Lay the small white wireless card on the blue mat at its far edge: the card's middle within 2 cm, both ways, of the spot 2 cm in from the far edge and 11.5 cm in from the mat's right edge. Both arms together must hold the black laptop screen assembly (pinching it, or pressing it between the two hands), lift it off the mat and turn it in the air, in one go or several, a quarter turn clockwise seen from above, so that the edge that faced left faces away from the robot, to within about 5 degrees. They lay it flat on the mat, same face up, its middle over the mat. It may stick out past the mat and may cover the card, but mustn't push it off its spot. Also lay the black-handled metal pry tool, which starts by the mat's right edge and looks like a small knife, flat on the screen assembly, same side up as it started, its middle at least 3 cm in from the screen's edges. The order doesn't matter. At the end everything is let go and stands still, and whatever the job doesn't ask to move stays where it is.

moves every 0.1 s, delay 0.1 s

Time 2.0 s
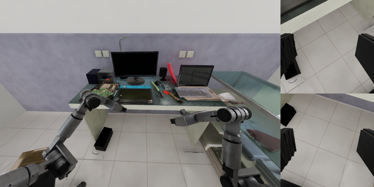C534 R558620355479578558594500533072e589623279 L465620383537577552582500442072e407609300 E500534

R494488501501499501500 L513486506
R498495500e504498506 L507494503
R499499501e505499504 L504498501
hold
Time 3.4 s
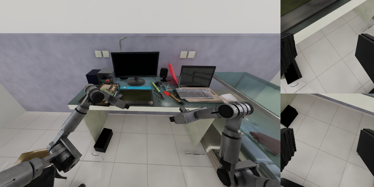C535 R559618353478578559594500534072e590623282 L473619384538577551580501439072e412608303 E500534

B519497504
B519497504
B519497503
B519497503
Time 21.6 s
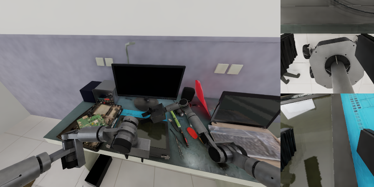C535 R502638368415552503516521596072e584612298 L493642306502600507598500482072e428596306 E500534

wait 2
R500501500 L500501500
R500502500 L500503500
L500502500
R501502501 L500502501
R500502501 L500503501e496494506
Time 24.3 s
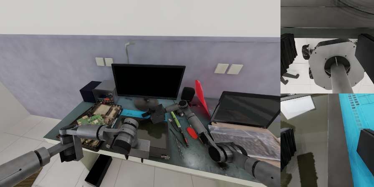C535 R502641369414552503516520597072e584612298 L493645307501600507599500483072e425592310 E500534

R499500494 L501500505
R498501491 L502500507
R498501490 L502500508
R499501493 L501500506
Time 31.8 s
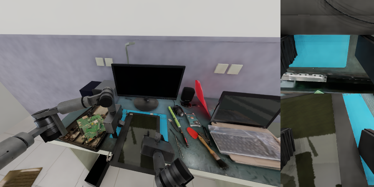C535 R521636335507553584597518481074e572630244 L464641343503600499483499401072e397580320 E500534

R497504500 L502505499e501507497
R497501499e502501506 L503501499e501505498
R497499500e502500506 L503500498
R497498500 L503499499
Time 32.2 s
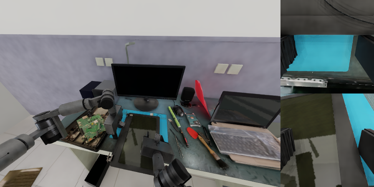C535 R521638335507553584597518481074e574631248 L463643343503600499483499401072e397582319 E500534

R497499499 L503499499
R497499500 L503499499
R497499500 L503499499
R497499499 L502499499
R497500500 L502501499
R497502500 L503502499
R497502499e507501519 L503502499
R497502499e508501525 L503502498
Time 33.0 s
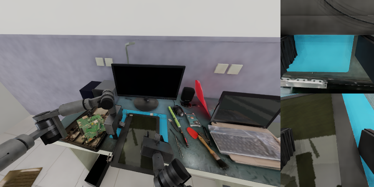C535 R521639335507553584597518481074e574631249 L464643343503600499483499401072e397582319 E500534

R497500502 L503502499
R497501501 L502502499
R497500500e504499516 L502501499
R497500499e505499520 L503501499
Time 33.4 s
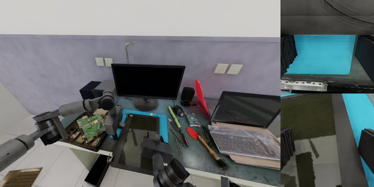C535 R521640335507553584597518481074e577631255 L464644343503600499483499401072e397583319 E500534

R496500501 L503502499
R497500500 L502502498
R497501500 L502501498
R497502500e503499513 L503501499
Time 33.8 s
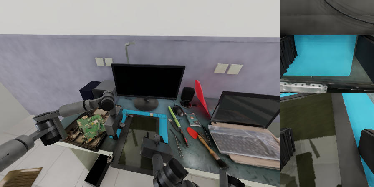C535 R521640335507553584597517481074e578631260 L463645343503600499483499401072e397583319 E500534

R497501499e503498515 L503501499
R500500500500500500500 L500500500
R500500500
R499499500 L501500499
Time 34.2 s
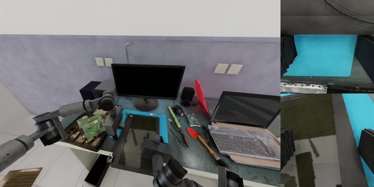C535 R521641335507553585597517481074e579631263 L463645343503600499483499401072e397583319 E500534

R500499499 L500500499
R500500499 L500499499
R500500499 L500499499
R501500500 L499500499
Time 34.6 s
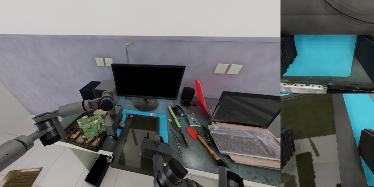C535 R521640335506553584597518482074e579631263 L463645343504600499483499401072e396583318 E500534

R501500500 L499500500
hold
R507499498 L495499501
R515497497 L490497502
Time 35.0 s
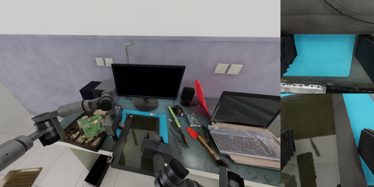C535 R522640335505553585597519482073e580631263 L463645343505600498483499401072e395583318 E500534

R512489499499497499495 L494495500
R506481500498495498495 L498493500
R516476513496491496487 L498485500
R528475526494486495488 L497478501
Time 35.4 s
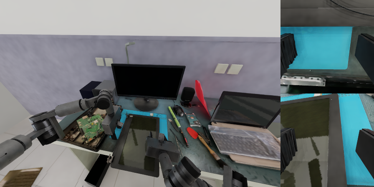C535 R526634335500555583598516489065e585631266 L462642343505600498482499402072e393582319 E500534

R537486535494486495485 L496476502
R540498539494487495487 L495477501
R541501539494487495485 L494478501
R542502539494487494487 L494477502
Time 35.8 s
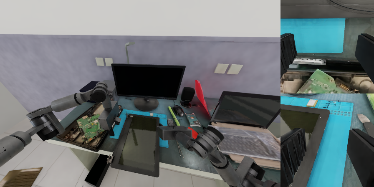C535 R540630349487564576599508510044e600628277 L459633343505600498482499402072e392578320 E500534

R540507538494487494487e542488513 L493477502e500493502
R536513534494487495490e538488508 L493478502e500494502
R523522520494490496500 L495482501
R512529508495492496500 L496485501
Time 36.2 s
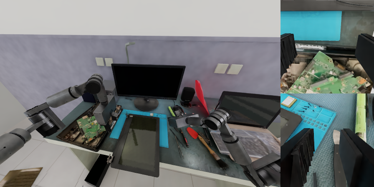C535 R555633364478571567596501529029e617624282 L456623344505600498482499402072e392575321 E500534

R504523502497494498500 L497490501
R502515500498497499500 L498494501
R500507500 L499498500
R500503500
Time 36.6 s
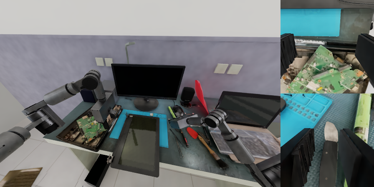C535 R557641366476574563593500536028e622623281 L455620344505600498483499402072e391573322 E500534

R500500500
hold
R500502499
R500503499
R500503499
R500503499
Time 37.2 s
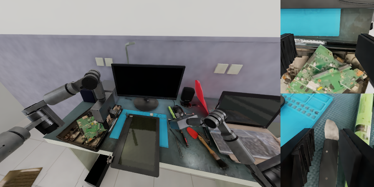C535 R557642365475574562593500536028e622623280 L455619344506600498482499402072e391573322 E500534

R500503499
R500503499
R500502499
R500502500
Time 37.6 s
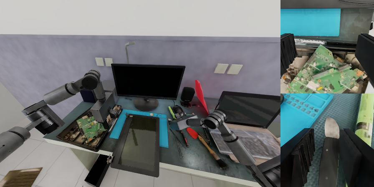C535 R557643365475574562593500537028e623624280 L454619344506600498482499402072e391573322 E500534

R500503500
R500502500
R500502500
R500503500
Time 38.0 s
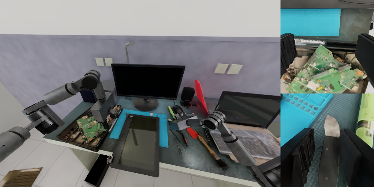C535 R557644365475574562593500537028e623624279 L455619344506600498482499402072e391573322 E500534

R500502499
R500502499
R500503500
R500500500
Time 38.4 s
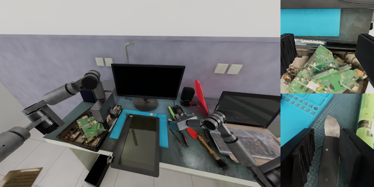C535 R557644365475574563593500537028e623624279 L455619344506600498482499402072e391573322 E500534

R500500500
hold
hold
R500500500500500500473
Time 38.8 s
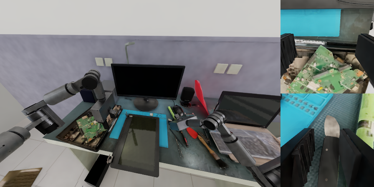C535 R557644365475574563593500537028e623624279 L455619344506600498482499402072e391573322 E500534

R500501500500500500473
R500501500500500500485
R500500500500500500485
R500501500500500500485
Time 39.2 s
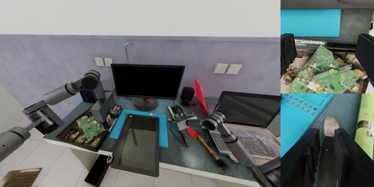C535 R557644365475573563593501537017e623624279 L455619344506600498482499402072e391573322 E500534

R500494499
R498487499
R486476498
R474467497
R460478495
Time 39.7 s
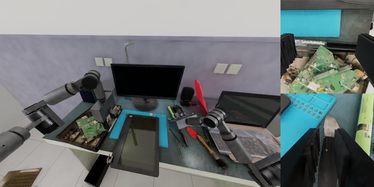C535 R554638364476575562593500536017e618623283 L455619344506600498482499402072e391573322 E500534

R450490494
R447497491
R448498492e449502499
R448500491e448502493
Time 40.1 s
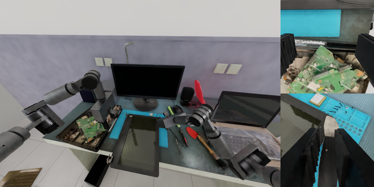C535 R534634361476574563593500536017e601622288 L454619344506600498482499402072e391573322 E500534

R447502490
R458508493
R467513494
R481513496e480504483
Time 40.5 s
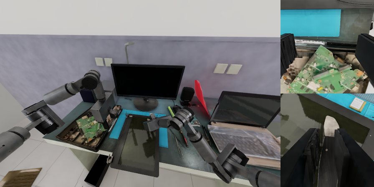C535 R515637358475574563593500536017e585623286 L454619344506600498482499402072e391573322 E500534

R491511497e486506482
R496507498
hold
hold
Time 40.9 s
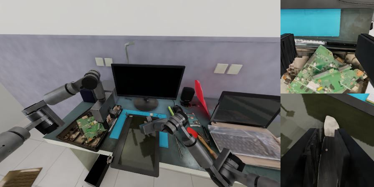C535 R510640357475574562593500537017e580624281 L454619344506600498482499402072e391573322 E500534

hold
R500502500
R500505500
R500504500
R501503500
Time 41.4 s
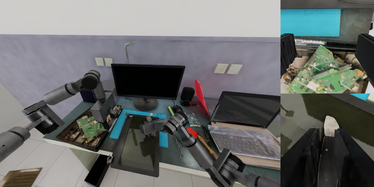C535 R510641357475574563593500537017e580624281 L455619344506600498482499402072e391573322 E500534

R501502500500500500521e496502494
R500501500500500500521e496501495
R500501499499500500508
hold
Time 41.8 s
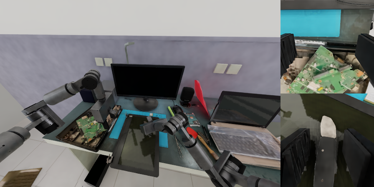C535 R511641358475574563593500536037e580625279 L454619344506600498482499402072e391573322 E500534

hold
hold
R500493499
R501487497
R503472490500500500517
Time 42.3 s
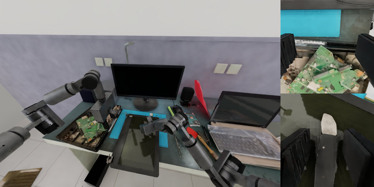C535 R511640357476574562593500536037e579624280 L454619344506600498482499402072e391573322 E500534

R504459482500500500517
R503462483501500501518e484493502
R503472486501500501514e486495499
R502482489500500500507
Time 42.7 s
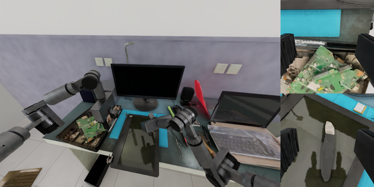C535 R513626350476574562593500537067e574622282 L454619344506600498482499402072e391573322 E500534

R501489493
R500495497
hold
hold
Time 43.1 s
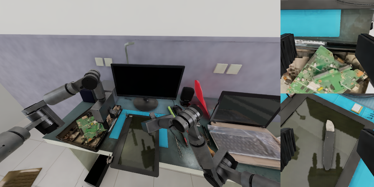C535 R513622347476574562593500536072e572621282 L454619344506600498482499402072e391573322 E500534

hold
hold
hold
hold
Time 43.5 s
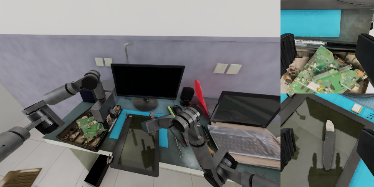C535 R513622347476574562593500536072e572621282 L454619344506600498482499402072e391573322 E500534

hold
hold
hold
hold
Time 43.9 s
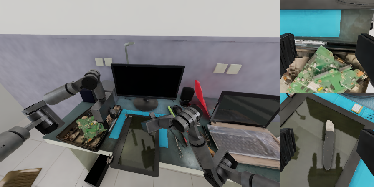C535 R513622347476574562593500536072e572621282 L454619344506600498482499402072e391573322 E500534

hold
hold
hold
hold
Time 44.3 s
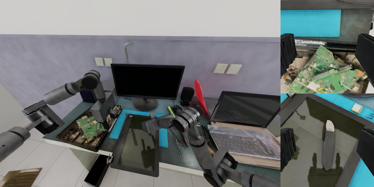C535 R513622347476574562593500536072e572621282 L454619344506600498482499402072e391573322 E500534

done
